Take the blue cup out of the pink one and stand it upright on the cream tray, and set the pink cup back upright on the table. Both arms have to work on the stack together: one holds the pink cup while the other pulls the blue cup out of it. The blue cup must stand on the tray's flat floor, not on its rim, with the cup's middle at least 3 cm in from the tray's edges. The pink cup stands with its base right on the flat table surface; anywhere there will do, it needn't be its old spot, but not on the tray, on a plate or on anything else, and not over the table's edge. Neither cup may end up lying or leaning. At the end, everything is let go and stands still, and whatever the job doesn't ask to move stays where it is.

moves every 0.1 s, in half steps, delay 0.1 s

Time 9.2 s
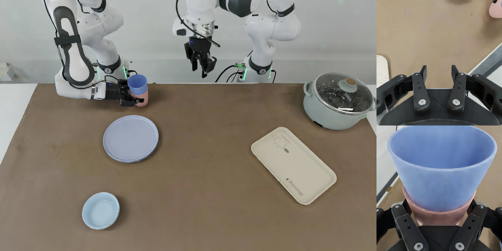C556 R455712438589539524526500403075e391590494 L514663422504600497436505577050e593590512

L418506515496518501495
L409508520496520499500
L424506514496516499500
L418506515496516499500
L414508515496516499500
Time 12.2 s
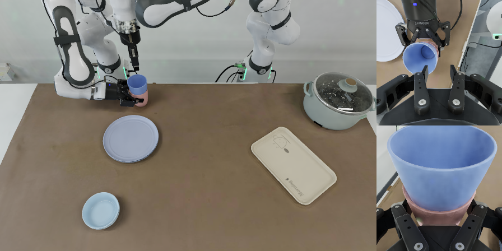C556 R455712438589539524526500404075e390590494 L450680447502600494476507597045e566607480

L487504492
L489500492
L490498490
L492496490
L491498494
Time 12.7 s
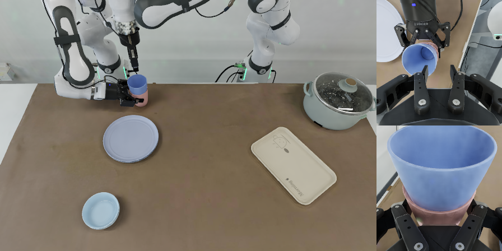C556 R455712438589539524526500404075e390590494 L449681447502600493476507597045e565607479

L494498497
hold
hold
hold
hold
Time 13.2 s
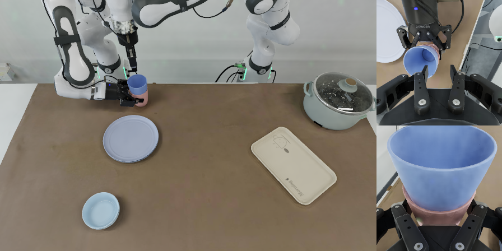C556 R455712438589539524526500404075e390590494 L448681447502600492475509596045e563608479

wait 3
L503526496
L504554491
L504572489
L502584490
L501572494
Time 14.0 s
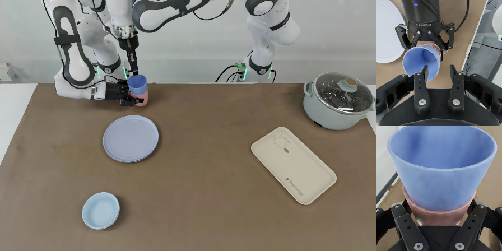C556 R455712438589539524526500404075e390590494 L448686445504600492475509596045e563609478

L501556496
L502532498
L502514498
L502506498
L503502496
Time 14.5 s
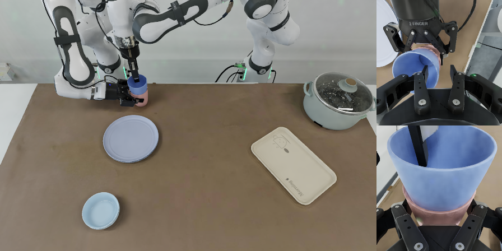C556 R455712438589539524526500404075e390590494 L448695445504600493475508596045e562611476

L503504496499500504460
L502504498499500504460
L504502499499500504460
L506502499498500502472
L508498501498500502487
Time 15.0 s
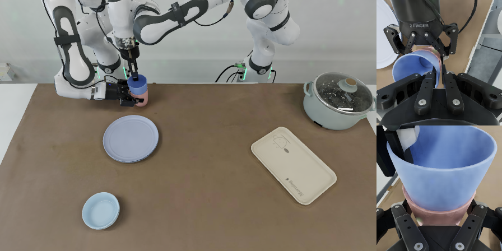C556 R455712438589540524526500403075e390590494 L448696444503600493475508596005e562611476

L508494503498500500495
L508494503500500500495
L504494503500500500495
L502496502
hold
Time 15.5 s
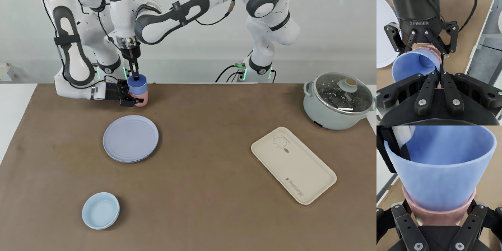C556 R455712438589540524526500403075e390590494 L448695445502600492475509596005e563610477

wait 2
L500488500
L500478500
L500456500
L500436502
L499410504
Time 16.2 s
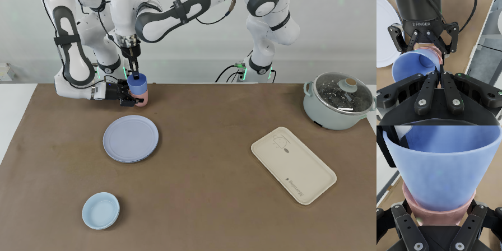C556 R455712438589540524526500404075e390590494 L449693444502600491475509596005e564609477

L499394504
L497390506
L495394507506502499495
L493430507506504499495
L492462509507506497495
